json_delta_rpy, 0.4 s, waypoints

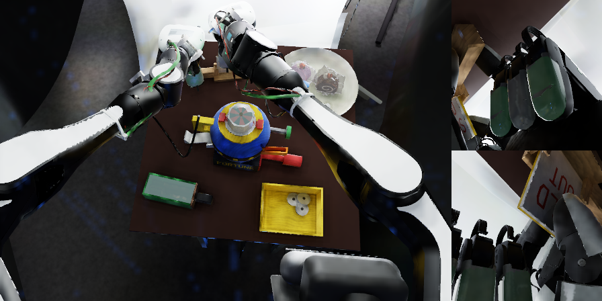R 614 53 59, -14 56 -81, -98 -18 5, 4, tips 46 86 64, 46 57 68, 21 76 6, 35 74 -10, 48 73 -25. L 604 123 14, 8 -50 -86, 99 15 0, 15, tips 32 -91 71, 31 -49 73, 20 -73 13, 36 -71 1, 49 -73 -16. Camera 131 19 767, 35 3 -94, 7 -100 0

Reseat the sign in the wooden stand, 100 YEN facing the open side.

{"right": {"position": {"x": 2.2, "y": -2.1, "z": 31.5}, "rotation": {"roll": -0.3, "pitch": -0.3, "yaw": 0.2}, "grip": 0.00, "thumb": {"thumb_x": 0.0, "thumb_y": 0.1, "thumb_z": 0.0}, "index": {"index_x": 0.0, "index_y": -0.1, "index_z": 0.0}}, "left": {"position": {"x": 0.0, "y": 0.1, "z": -0.8}, "rotation": {"roll": -0.1, "pitch": 0.1, "yaw": -0.1}, "grip": 0.00, "thumb": {"thumb_x": 0.0, "thumb_y": -0.1, "thumb_z": 0.0}}}
